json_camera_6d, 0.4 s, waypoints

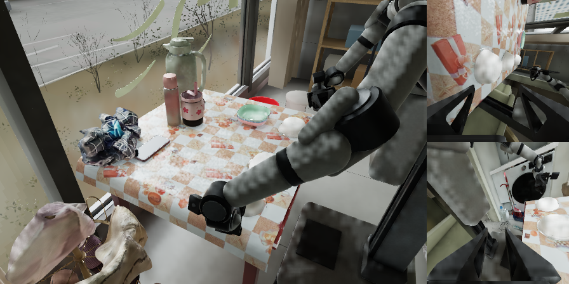R 416 -120 995, -6 64 -76, -94 22 26, 33. L 65 167 757, 29 -9 95, 15 -98 -14, 85. Camera 673, 0 -81 -58
{"right": {"position": [0.416, -0.120, 0.995], "rotation": [-0.334, -0.732, -0.593, -0.941, 0.220, 0.258], "gripper": 0.033}, "left": {"position": [0.065, 0.167, 0.757], "rotation": [-0.946, -0.186, 0.267, 0.153, -0.978, -0.138], "gripper": 0.085}}

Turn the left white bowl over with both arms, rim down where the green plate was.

{"done": true}
